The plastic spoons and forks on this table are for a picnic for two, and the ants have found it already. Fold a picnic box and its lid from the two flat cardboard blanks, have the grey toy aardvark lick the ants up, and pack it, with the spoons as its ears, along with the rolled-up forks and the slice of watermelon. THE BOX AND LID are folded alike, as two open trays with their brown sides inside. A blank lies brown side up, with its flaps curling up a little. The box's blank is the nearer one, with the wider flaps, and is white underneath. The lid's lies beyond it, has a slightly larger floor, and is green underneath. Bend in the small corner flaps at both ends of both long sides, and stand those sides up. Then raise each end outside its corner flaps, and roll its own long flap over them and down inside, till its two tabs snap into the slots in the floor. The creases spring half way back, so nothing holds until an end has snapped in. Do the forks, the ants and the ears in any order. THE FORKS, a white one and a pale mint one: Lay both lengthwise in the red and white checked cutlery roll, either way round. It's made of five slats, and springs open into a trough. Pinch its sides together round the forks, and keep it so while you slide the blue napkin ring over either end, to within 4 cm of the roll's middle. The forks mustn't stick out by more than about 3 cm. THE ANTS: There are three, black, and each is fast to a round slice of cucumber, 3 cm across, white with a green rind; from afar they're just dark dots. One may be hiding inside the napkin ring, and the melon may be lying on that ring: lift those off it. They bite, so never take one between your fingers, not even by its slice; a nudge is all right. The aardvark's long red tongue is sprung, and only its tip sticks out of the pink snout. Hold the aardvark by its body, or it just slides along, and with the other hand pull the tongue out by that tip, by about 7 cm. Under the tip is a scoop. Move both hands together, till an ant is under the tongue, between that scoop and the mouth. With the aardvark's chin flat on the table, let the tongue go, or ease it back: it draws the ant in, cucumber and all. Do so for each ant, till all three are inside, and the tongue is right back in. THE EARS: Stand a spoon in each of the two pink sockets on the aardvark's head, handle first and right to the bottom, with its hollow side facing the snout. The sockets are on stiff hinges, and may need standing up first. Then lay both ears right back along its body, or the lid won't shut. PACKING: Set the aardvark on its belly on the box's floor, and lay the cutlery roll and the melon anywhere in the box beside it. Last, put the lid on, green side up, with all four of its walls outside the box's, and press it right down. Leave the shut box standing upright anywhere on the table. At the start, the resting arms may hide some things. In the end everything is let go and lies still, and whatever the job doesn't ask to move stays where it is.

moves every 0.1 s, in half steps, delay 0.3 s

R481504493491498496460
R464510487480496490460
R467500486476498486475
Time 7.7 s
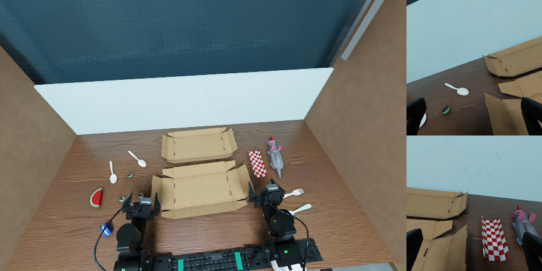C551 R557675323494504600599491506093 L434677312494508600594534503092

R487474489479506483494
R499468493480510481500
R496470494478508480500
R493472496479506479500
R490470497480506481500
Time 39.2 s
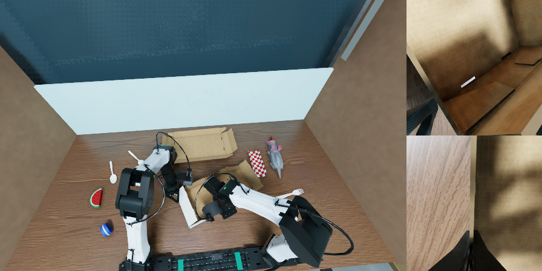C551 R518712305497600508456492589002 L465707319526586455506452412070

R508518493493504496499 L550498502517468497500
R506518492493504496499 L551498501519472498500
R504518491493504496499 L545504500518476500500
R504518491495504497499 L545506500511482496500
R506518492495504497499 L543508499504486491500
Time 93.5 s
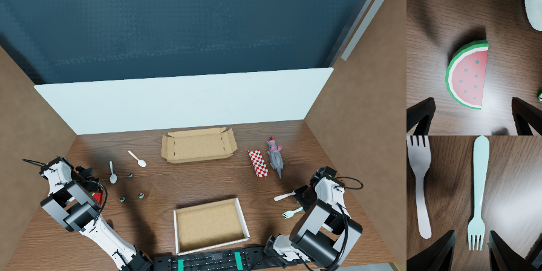C551 R606706306507600501535499406031 L358707323505600498596495528074

R506500505 L494488504
R504500504 L497494501
R504500504 L497494501
R506500505 L499494502
R507500504 L497494501
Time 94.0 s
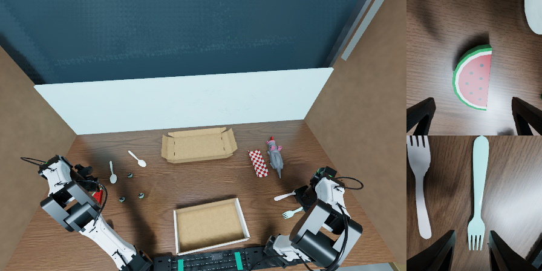C551 R606706306507600501535499406031 L357706324503600499597498524074

R504500504 L499494502
R510530503497502501500 L502522492500502500500
R513558500496502503500 L504550482497502496500
R510572494493502505500 L514560471495502493500
R498586481488502510500 L516572468493502492500
R501590485492500507500 L512580475496502496500
R497580483493498505500 L515566478494502495500
R491566482492498507500 L518548478493502492500
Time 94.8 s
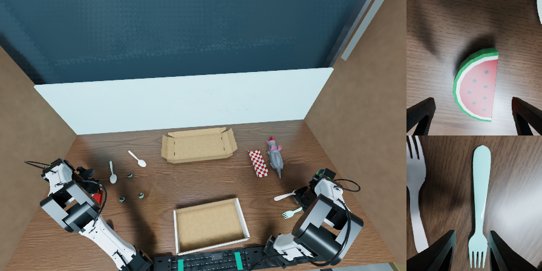C551 R609714307508600502533499405031 L356713323501600501597499523074

R491540487493496505500 L515532483495500493500
R492526489494496504500 L514530485495500493500
R492526489494498504500 L514528485495500493460
R492526489494498504500 L514526485495500493460
R492526489494498504500 L515526483493500492460
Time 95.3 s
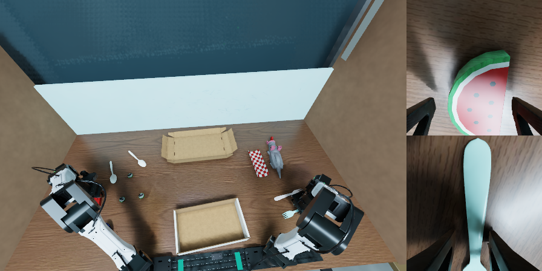C551 R610722306507600501532499405031 L356719323500600501597499522074

R492528489493498505500 L515524483493500492460
R491528487493498505500 L514524485493500492460
R490526488493498505500 L515524483493500492460
R490526488493498505469 L514524485495500493490
R490528488493498505469 L514524485493500492490
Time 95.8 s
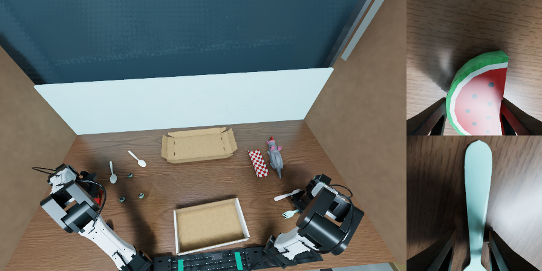C551 R610722306508600502532499405031 L356719323500600501598500522049

R489526486493498505489 L515524483493500492490
R487526485493498505490 L514524485493500492490
R487526485492498507490 L514524485493500492490
R487526485492498507490 L514524485493500492490
R487526485493498505490 L514524485495500493490
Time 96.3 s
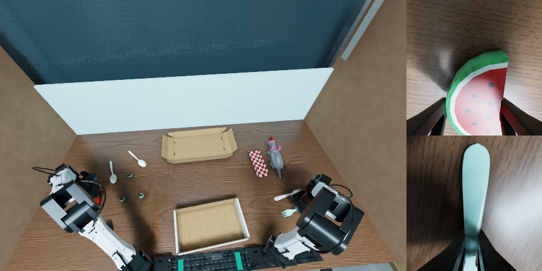C551 R610722307508600502532500405011 L356719323500600501598500522049

R487526485493498505490 L514524485495500493490
R489524486493498505490 L511494487496500496490
R489522486493498505490 L506466492497500496490
R489522486493498505490 L499442497500500500490
R489520486493498505490 L487434509506500505490
R492502489496498504490 L482448513507500508490
R494488490496498503490 L489466508506500505490
R496478494 L494478504
R504470502501498498490 L496482503
